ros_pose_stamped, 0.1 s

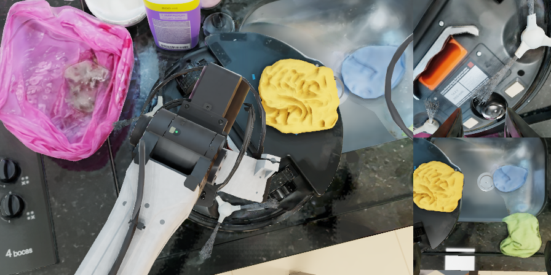R 279 -288 303, 45 3 -89, 3 -100 -1, 98. L 281 21 126, 9 -8 -99, -89 43 -12, 35. Camera 163 40 790, 23 -6 -97, -23 -97 0
right_pose: {position: {x: 0.2791, y: -0.2879, z: 0.3031}, orientation: {x: -0.972, y: -0.013, z: -0.234, w: 0.010}}
right_gripper: {position: 0.0981}
left_pose: {position: {x: 0.2809, y: 0.0215, z: 0.1255}, orientation: {x: -0.530, y: 0.846, z: -0.059, w: 0.016}}
left_gripper: {position: 0.0350}

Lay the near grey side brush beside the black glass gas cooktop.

right_pose: {position: {x: 0.2791, y: -0.2878, z: 0.3033}, orientation: {x: -0.972, y: -0.013, z: -0.234, w: 0.010}}
right_gripper: {position: 0.0982}
left_pose: {position: {x: 0.2596, y: 0.0109, z: 0.1332}, orientation: {x: -0.460, y: 0.883, z: -0.093, w: 0.025}}
left_gripper: {position: 0.0362}
